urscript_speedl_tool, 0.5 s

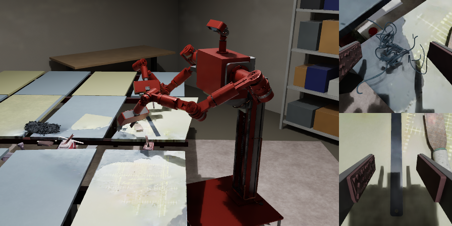R -127 730 2117, 15 82 -56, -97 0 -25, 49. L -255 776 1886, -43 73 53, 77 -1 64, 80. Camera 827, 0 34 94, 100 0 0

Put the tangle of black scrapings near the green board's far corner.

speedl(in_tool([0.000, 0.000, 0.000, 0.00, 0.00, 0.00]), a=5) # right
rq_move(121) # right
speedl(in_tool([-0.027, -0.005, 0.028, 0.00, 0.00, 0.00]), a=5) # left
rq_move(47) # left
